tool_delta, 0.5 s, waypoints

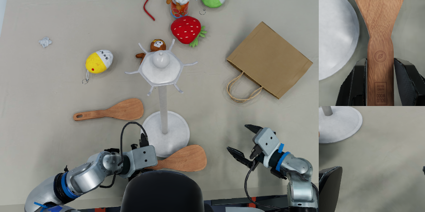R 208 799 252, -67 42 61, 66 -4 75, 82. L -35 813 181, 62 77 15, 19 4 -98, 26. Camera 869, -2 91 40, 100 2 0

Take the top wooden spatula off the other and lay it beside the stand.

L525524549495493498474
